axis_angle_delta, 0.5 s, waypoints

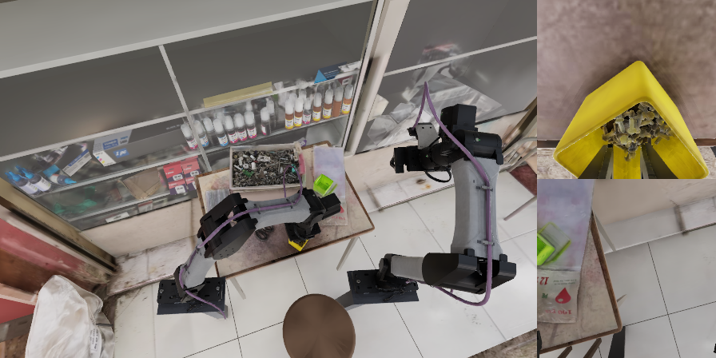R 271 -354 310, 45 1 -89, 0 -100 -1, 90. L 150 -49 59, -2 2 -100, 23 -97 -3, 14. Camera -144 68 947, 51 -2 -86, -5 -100 0

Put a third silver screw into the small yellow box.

right position: 0.0 0.0 0.0
left position: -2.3 -0.8 8.6; rotation: -0.76 -0.54 -0.37 1.1; gripper: 1.2
